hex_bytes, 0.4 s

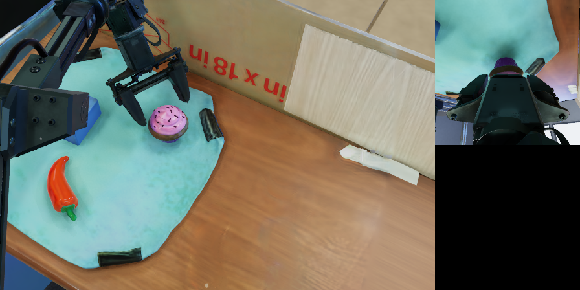R -71 561 433, 36 79 -50, 86 -7 50, 55. Camera 608, 0 83 55, 100 0 0

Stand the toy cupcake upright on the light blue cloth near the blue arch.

6F277265280C7BF824004
